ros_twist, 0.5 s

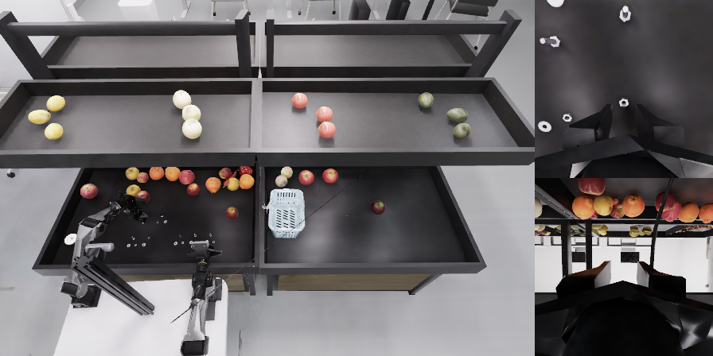R 188 -295 274, 94 -1 -34, 1 100 -1, 29. L 454 154 39, -2 -1 -100, 30 95 -1, 29. Camera -445 -565 1627, 60 -2 -80, -4 -100 0

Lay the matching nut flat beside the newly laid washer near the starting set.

right_twist: {linear: {x: 0.000, y: 0.000, z: 0.000}, angular: {x: 0.00, y: 0.00, z: 0.00}}
right_gripper: {position: 0.030}
left_twist: {linear: {x: -0.003, y: 0.001, z: -0.038}, angular: {x: 0.00, y: 0.00, z: 0.00}}
left_gripper: {position: 0.029}
